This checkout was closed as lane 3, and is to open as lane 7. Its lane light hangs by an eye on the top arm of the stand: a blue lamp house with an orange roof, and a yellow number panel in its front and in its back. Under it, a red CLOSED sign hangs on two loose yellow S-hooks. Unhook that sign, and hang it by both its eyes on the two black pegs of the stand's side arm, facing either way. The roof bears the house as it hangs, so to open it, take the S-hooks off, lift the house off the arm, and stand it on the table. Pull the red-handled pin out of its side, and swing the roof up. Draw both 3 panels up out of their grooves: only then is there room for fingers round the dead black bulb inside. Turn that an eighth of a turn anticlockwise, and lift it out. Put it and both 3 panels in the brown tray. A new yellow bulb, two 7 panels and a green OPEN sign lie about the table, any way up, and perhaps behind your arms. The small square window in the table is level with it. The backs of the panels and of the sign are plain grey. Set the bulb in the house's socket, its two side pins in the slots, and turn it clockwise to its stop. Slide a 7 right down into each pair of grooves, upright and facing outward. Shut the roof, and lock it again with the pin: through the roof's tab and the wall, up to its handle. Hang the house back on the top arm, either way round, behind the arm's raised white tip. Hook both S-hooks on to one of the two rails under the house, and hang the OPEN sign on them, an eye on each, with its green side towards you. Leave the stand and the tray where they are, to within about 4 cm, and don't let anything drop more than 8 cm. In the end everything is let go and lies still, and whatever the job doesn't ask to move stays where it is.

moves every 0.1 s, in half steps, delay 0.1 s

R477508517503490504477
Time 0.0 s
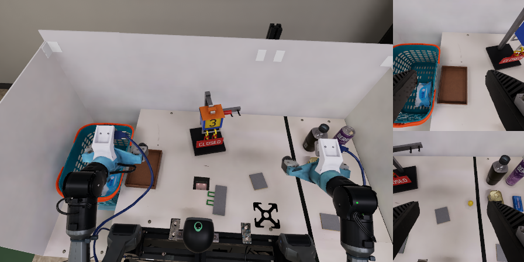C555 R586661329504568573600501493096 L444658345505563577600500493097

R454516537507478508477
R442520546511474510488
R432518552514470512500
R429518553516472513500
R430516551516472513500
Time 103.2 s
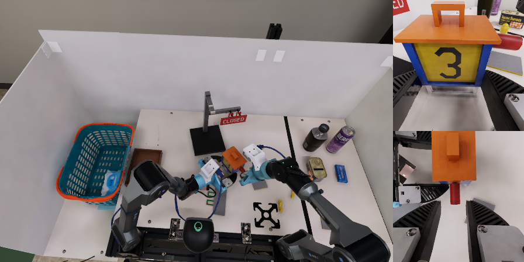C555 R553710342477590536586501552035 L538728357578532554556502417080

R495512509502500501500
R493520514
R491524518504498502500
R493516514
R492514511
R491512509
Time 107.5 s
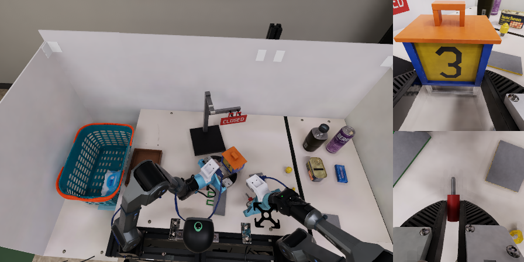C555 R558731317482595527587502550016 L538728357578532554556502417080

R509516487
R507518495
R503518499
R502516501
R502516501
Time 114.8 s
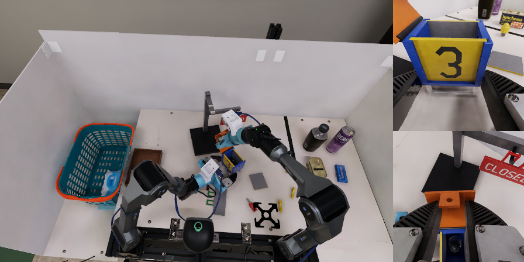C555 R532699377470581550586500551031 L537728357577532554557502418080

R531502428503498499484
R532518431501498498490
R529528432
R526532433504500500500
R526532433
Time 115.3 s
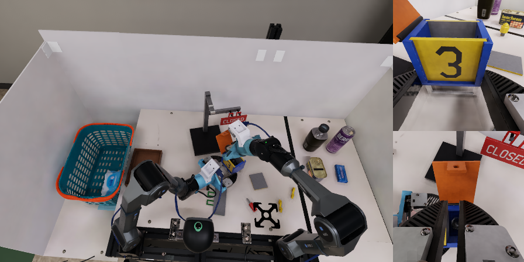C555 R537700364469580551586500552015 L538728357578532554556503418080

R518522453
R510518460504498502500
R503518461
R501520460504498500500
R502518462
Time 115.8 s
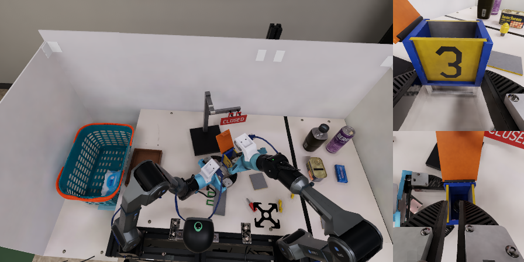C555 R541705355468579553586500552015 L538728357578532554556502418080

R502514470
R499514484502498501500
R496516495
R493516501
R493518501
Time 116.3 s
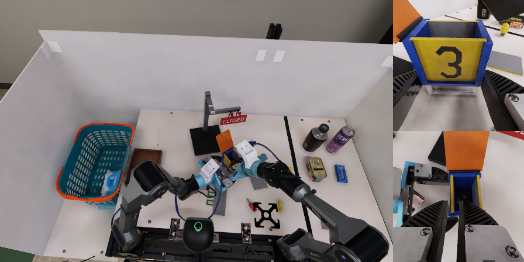C555 R541707351468578554586499552015 L538728357578532554556502418080

R493524501
R494524499
R495518497
R496512495
R497510494
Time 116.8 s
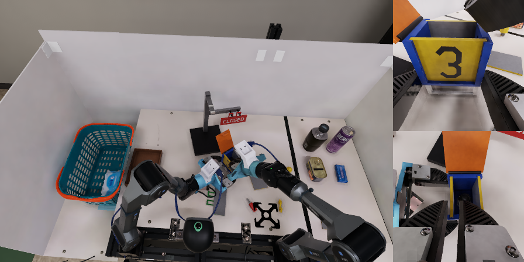C555 R540709352468577555586499552015 L538728357578532554557502418080

R497510494
R497510494
R498510495
R500506496
hold
hold
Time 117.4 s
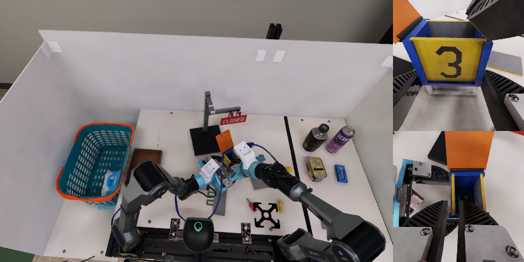C555 R540710352468578554585499552015 L538728357578532554556502418080

hold
R496510507
R493518510
R491520513
R492518511
R493514512
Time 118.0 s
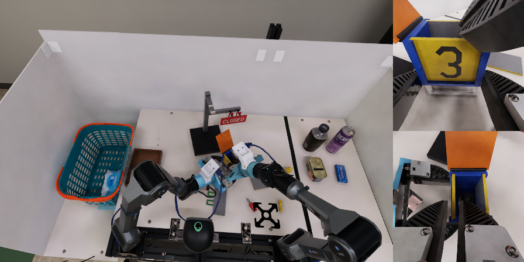C555 R539713353468578553585499553015 L538728357578532554556502418080

R496508507
R496508507
R495510509
R495514509
R496510507
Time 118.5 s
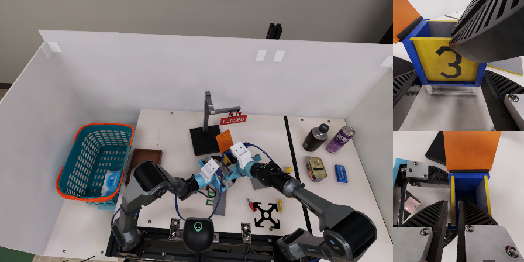C555 R538715355468578554585499552015 L538728357578532554556502418080

R498504504
hold
R499500502500498500485
R499500502500498500485
hold
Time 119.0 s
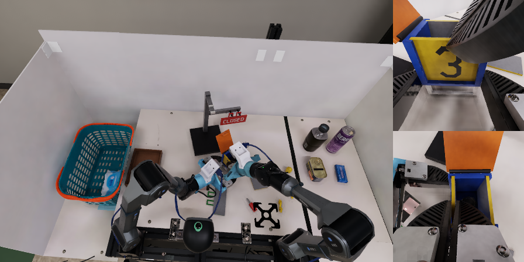C555 R538716355468578553585499553005 L538728357578532554556502418080

hold
hold
hold
hold
hold
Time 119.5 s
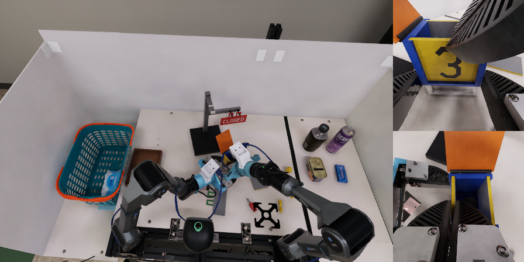C555 R537716355467578553585500553005 L538728357578532554556502418080

hold
R500490500
R500480500
R499466497
R501454498
R501442498
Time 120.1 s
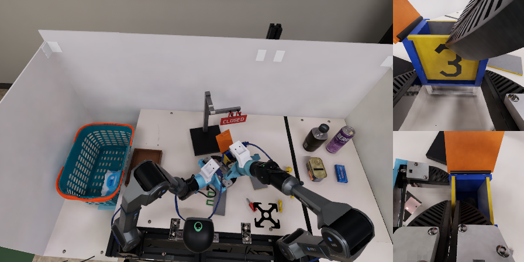C555 R537715355468579552585500553005 L538728357578532554556502418080

R501438498
R501434498
R502434496
R502434496
R502434496
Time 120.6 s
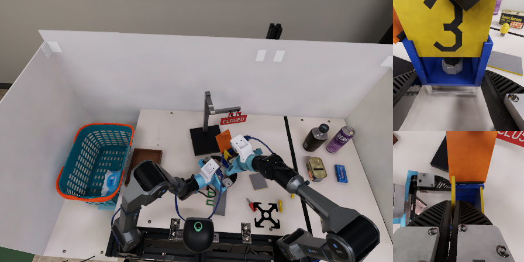C555 R537705355467579552585500553005 L538728357578532554557502418080

R504452497
R504470497
R505484496
R505490496
R505490496
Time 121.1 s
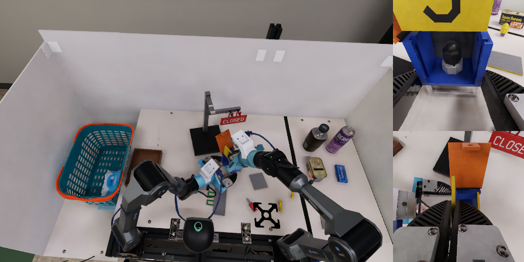C555 R537699355467578552585500553005 L538728357578532554557502418080

R505488496
R504490497
R503492499
hold
hold
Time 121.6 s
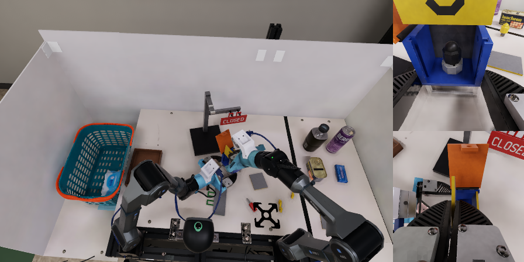C555 R537697355467578553585500553005 L538728357578532554557502418080

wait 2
R497488501497500501496
R497476501496498503496
R480446496489496512496
R462426491482492522496
R441416492478488529496
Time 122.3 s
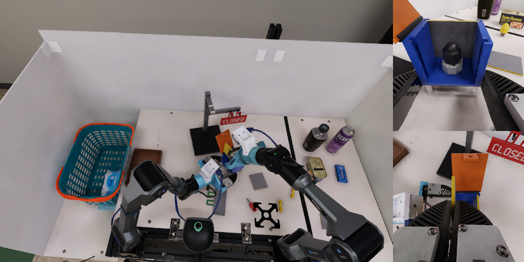C555 R535690355464578551584504554005 L538728357578532554557502418080

R428418491479484532496
R420442498481484528496
R419462507483486523496
R425478513484488517496
R422490515485492515496
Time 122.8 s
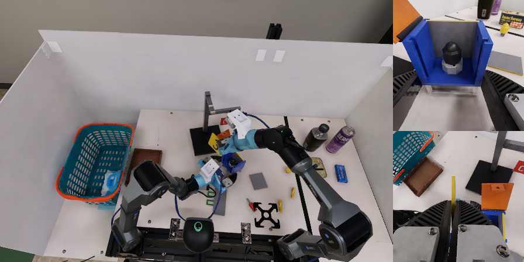C555 R521675356445574539576525559005 L538728357578532554557502418080

R414498513485492515496
R408502515485494515496
R435504511490496511496
R435508508490496511496
R426508508490496511496
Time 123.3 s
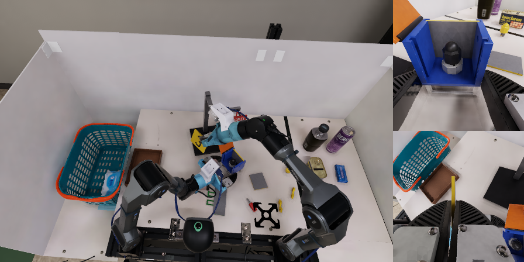C555 R506674359438572531571535561005 L538728357578532554557502418080

R411510510488496514496
R405518509488496514496
R407524510488496514496
R408528508490496515496
R411532505490496515496
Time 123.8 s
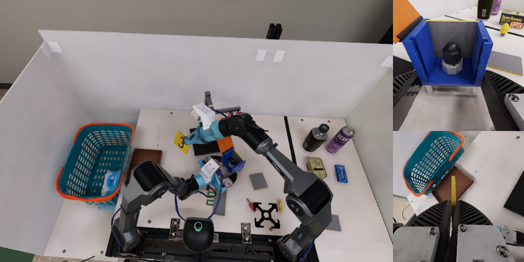C555 R490677360433570523566543561005 L538728357578532554557502418080

R412538504491496513496
R415540503491496513496
R418546502491496513496
R422550502492498511496
R423554500493498512496
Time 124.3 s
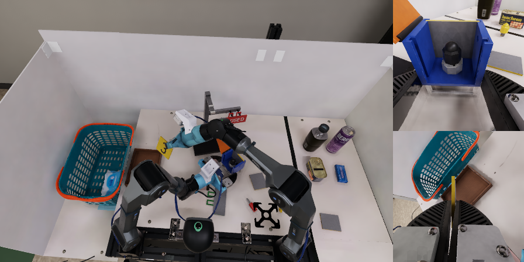C555 R473686359427567516561552560005 L538728357578532554557502418080

R447536502495500509496
R450538501495500509496
R445544501495500509496
R435554500495500509496
R453544500496500507496
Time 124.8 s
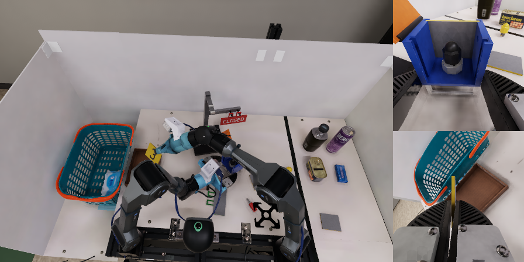C555 R462696358424564513558557558005 L538728357578532554557502418080

R454546496496500507496
R452550497496502507496
R448558495495502506496
R459550496495502504496
R466544496496502503496
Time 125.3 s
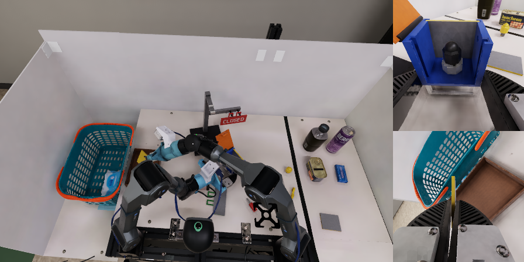C555 R452707356423563510556560556005 L538728357578532554557502418080

R471534499498504504496
R473530499498504504496
R478528500
R481526501
R485522503498502504496
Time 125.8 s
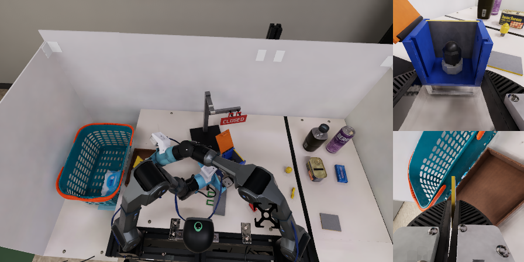C555 R447714354423563509557562555005 L538728357578532554557502418080

R485518503
R487516502
R487516502
R487516500499504502496
R490512502
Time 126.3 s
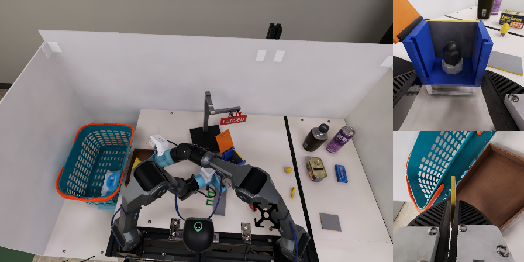C555 R445717354422562509556563554005 L538728357578532554557502418080

R494508503
R495506504
R497504505
R497504505
R497504505
R498504504
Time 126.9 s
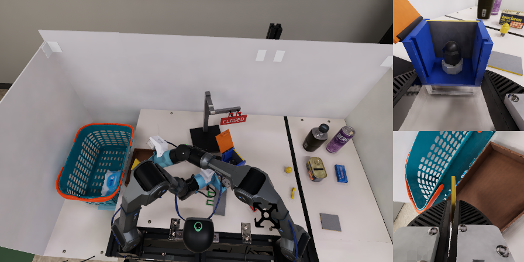C555 R444718353422562510557563554005 L538728357578532554557502418080

R499502502
hold
hold
hold
R500516500
R500528500
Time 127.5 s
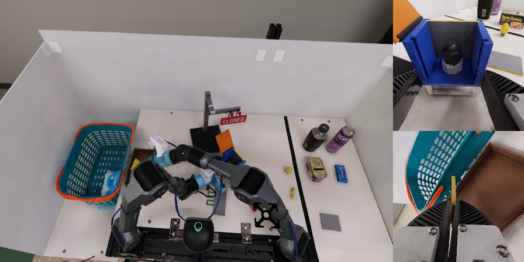C555 R444719354422561510557563553005 L538728357578532554557502418080

R500536500
R501532498
R502526496
R502522496
R502522496
